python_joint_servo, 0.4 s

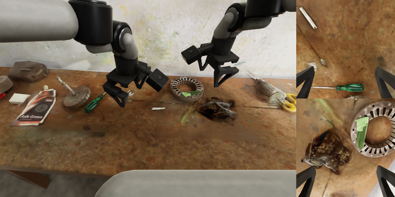R joints -105 48 -93 -102 22 24 -68, 458 -144 137, 2 0 -100, 97 26 1, 88. L joints -91 63 -82 -128 5 26 -74, 383 113 123, 0 0 -100, -87 49 0, 89. Torso joints 480. Base. Camera 64 58 434, 70 0 -72, 0 -100 0
right.servo_j([-1.827, 0.843, -1.631, -1.779, 0.385, 0.420, -1.185])
right.gripper.move(0.088)
left.servo_j([-1.588, 1.095, -1.427, -2.242, 0.085, 0.453, -1.297])
left.gripper.move(0.089)
torso.move(0.480)
base.move(0.000, 0.000, 0.000)

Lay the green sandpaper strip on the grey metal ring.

right.servo_j([-1.827, 0.843, -1.633, -1.781, 0.388, 0.420, -1.185])
right.gripper.move(0.090)
left.gripper.move(0.090)
base.move(0.000, 0.000, 0.001)
